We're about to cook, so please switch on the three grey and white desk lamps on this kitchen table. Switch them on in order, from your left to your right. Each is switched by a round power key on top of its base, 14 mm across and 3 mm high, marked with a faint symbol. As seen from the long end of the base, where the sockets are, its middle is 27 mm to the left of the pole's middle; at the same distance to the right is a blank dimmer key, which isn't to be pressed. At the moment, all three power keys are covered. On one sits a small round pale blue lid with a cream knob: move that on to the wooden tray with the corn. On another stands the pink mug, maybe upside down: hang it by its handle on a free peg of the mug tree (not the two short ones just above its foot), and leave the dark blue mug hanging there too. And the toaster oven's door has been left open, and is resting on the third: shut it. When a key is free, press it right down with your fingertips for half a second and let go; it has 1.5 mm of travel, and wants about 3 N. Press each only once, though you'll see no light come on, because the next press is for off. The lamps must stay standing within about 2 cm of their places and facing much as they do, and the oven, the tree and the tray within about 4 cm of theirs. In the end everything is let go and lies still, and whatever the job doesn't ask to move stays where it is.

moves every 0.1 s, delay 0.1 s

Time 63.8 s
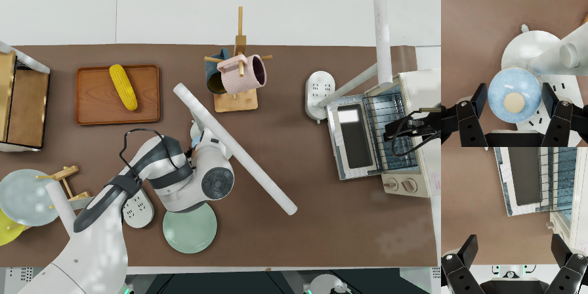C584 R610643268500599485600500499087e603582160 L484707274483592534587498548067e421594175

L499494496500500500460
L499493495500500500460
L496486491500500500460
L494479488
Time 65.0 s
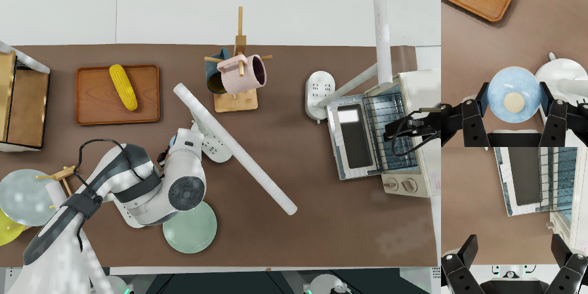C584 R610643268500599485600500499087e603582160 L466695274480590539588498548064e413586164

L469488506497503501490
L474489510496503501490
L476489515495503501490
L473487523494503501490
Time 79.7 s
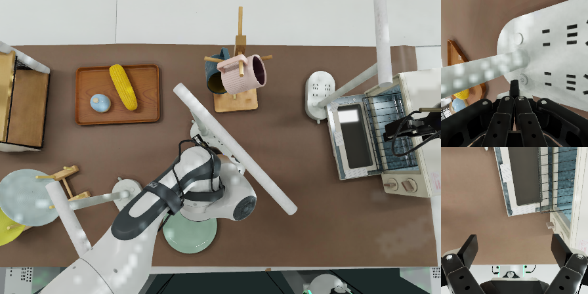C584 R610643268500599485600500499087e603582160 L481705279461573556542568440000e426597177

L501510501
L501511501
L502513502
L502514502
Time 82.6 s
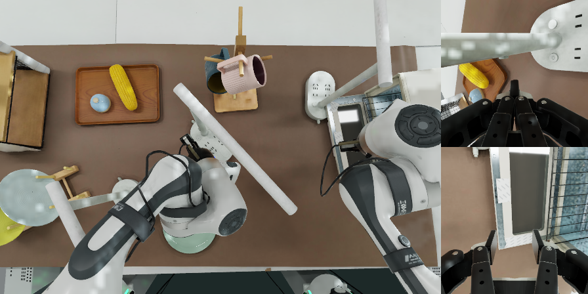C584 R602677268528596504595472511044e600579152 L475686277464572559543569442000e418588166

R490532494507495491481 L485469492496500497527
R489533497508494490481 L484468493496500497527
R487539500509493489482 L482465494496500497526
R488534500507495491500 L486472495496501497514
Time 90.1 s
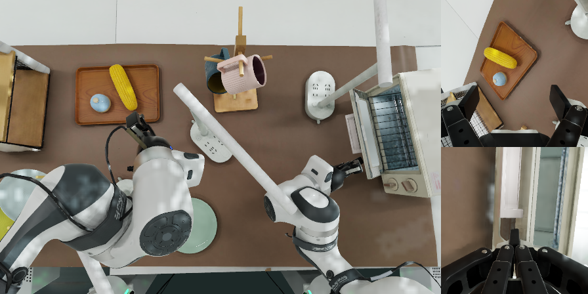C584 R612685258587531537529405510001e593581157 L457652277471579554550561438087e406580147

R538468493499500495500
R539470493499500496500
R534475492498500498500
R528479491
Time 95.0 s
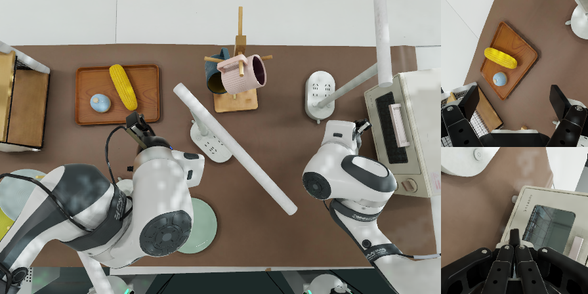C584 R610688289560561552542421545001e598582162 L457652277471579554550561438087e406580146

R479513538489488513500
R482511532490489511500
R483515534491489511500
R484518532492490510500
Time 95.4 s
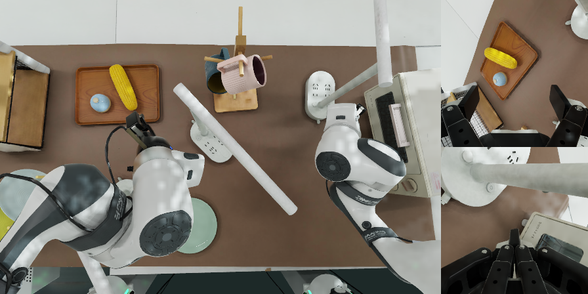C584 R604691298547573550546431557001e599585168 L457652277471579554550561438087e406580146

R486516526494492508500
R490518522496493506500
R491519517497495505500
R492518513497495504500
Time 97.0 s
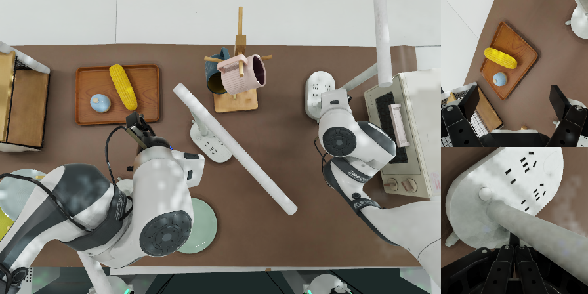C584 R600706307535582546547442567001e599592181 L457652277471579555550561438087e406580146

R500498503
R500499502
hold
hold
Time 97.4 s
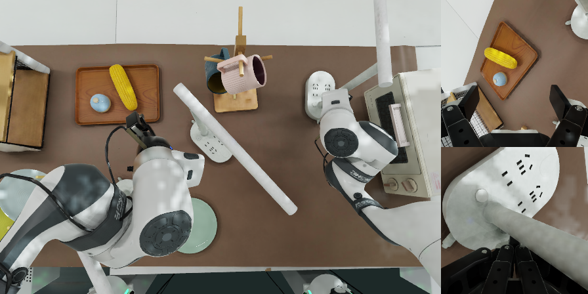C584 R600705308534581548547442566001e599592181 L457652277471579555550561438087e406580146

hold
hold
R499502499
R499504499
R499507499
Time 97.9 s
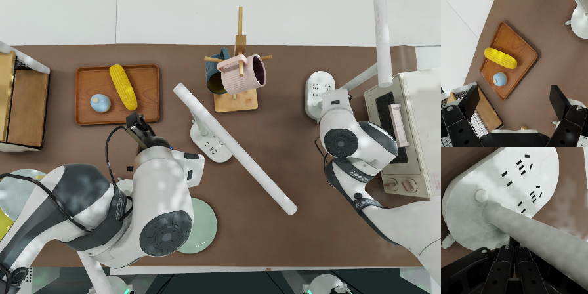C584 R600705308534581548546441566001e599592181 L457652277471579555550561438087e406580146

R499508499
R499509499
R499509500
R499510499
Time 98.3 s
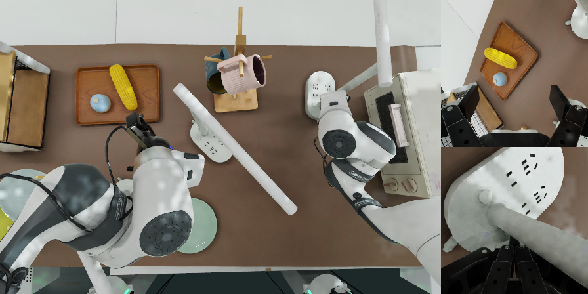C584 R600707308534581548546441566001e599593182 L457652277471579555550561438087e406580146

R499512498
R499513498
R499516497
R499518496
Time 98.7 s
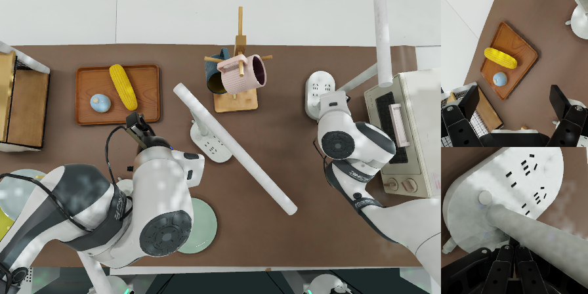C584 R600708308534580549546440566001e599593182 L457652277471579555550561438087e406580146

R499521495
R499521495
R499521494
R499521494
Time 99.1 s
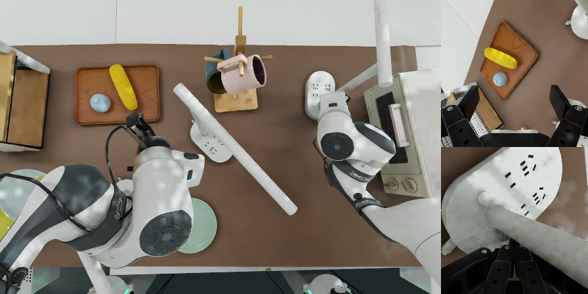C584 R600708308534579550546439565001e599593183 L457652277471579555550561438087e406580146

R499521494497500501500
R499521494497500501500
R499521494497500501500
R499521494497501501500
R499521494497501501500
R499521494497501501500
R499508496497500501500
R499495498497500501500
R500484496
R501474494498500500500
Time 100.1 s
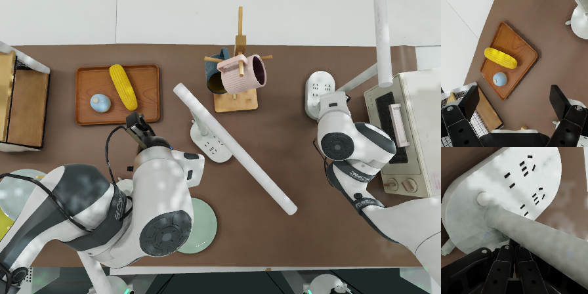C584 R600707309534579550546439565001e599593182 L457652277471579555550561438087e406580146

R506460486501497497500
R511449478504494495500
R517442469507491492539
R521440462510489490539
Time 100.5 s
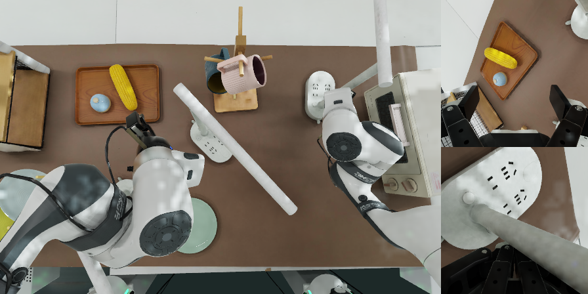C584 R601698310534577555542436564001e599590178 L457652277471579555550561438087e406580146

R520447460510490492540
R517455460509491493540
R512465466507493495540
R510473472506495496540
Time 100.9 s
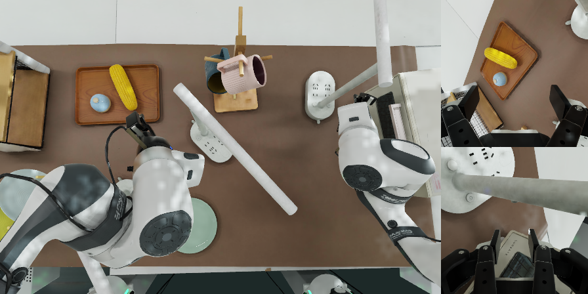C584 R606683303534566567528425560043e602583165 L457652277471579555550561438087e406580146

R507483479503497498538
R505490484501499499526
R503494488500500500514
R503496490
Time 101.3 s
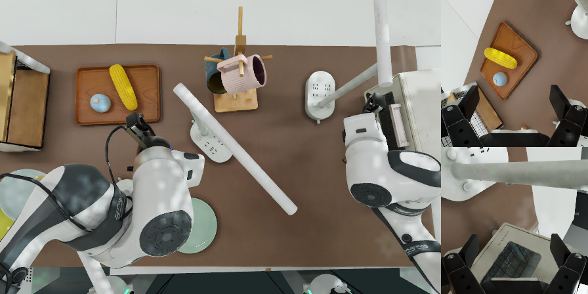C584 R608678300533563570524422558086e603581159 L457652277471579555550561438087e406580146

R503496490
R503496490
R503495491
R502495492
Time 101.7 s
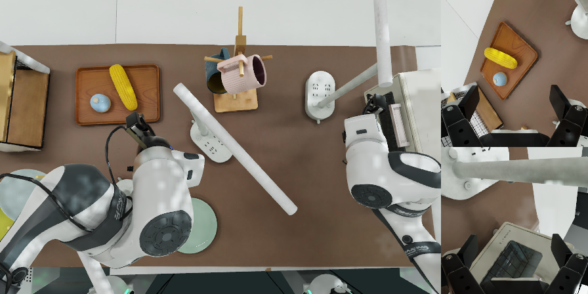C584 R608678299533563570524423558087e603581158 L457652277471579555550561438087e406580146

R500496495
R499498498
hold
R500502502
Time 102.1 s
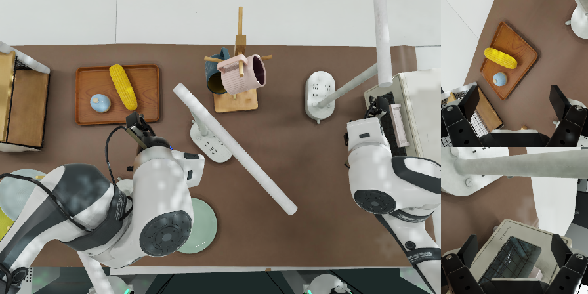C584 R608677297533563570525422558087e603580156 L457652277471579555550561438087e406580146

R501502502
R501502502
R501502502
R500502502
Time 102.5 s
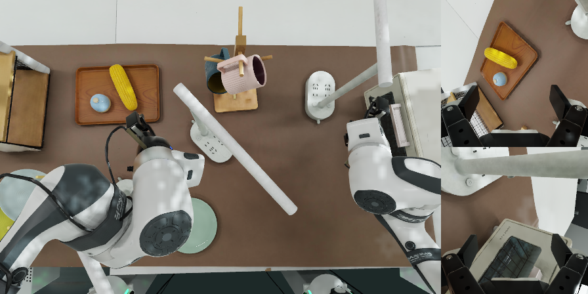C584 R608677297533563570524422558087e603580155 L457652277471579555550561438087e406580146

R500502502
R500502502
R500502502
R500502502
R500501502
R500500502
R500499503
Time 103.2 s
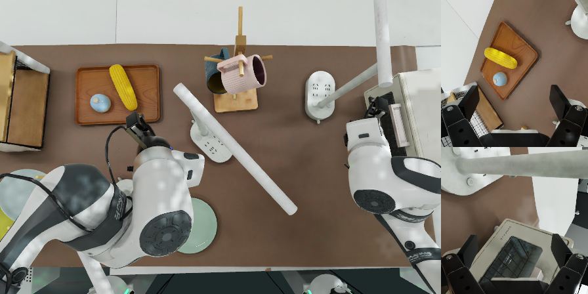C584 R608677297533563570524422558087e603580156 L457652277471579555550561438087e406580146

R500499503
R500499503
R499499502
hold
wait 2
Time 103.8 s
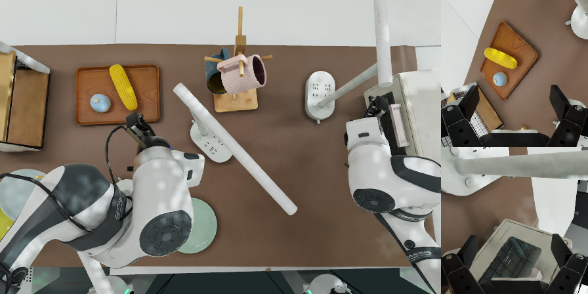C584 R608677297533563570524422558087e603580156 L457652277471579555550561438087e406580146

hold
hold
hold
hold
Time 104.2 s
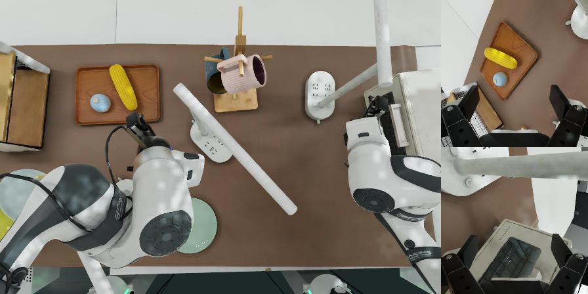C584 R608677297533563570524422558087e603580156 L457652277471579555550561438087e406580146

hold
hold
hold
hold
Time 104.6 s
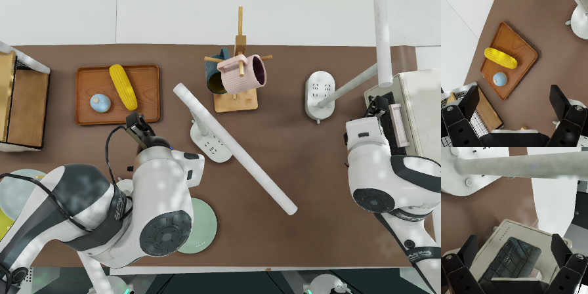C584 R608677297533563570524422558087e603580156 L457652277471579555550561438087e406580146

hold
hold
hold
hold
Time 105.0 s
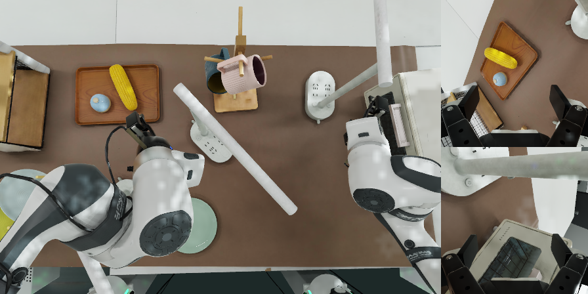C584 R608677297533563570524422558087e603580156 L457652277471579555550561438087e406580146

done
